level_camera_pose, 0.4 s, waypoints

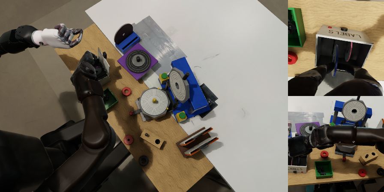R -237 816 352, 14 99 8, -64 3 77, 2, tips -19 92 178, -20 118 188, -27 87 128, -44 92 126, -64 97 121. L -234 623 426, 81 0 59, 57 -26 -78, 0, tips -2 112 160, -3 141 166, 13 111 115, 30 104 112, 46 110 111. Camera 917, -1 96 27, 100 1 0
R441704338514599508436503577002t500500500i500500500m500500500r500500500l500500500 L442656357581500559557474422000t500500500i500500500m500500500r500500500l500500500

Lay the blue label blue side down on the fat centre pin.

R442698338515599509436503577000
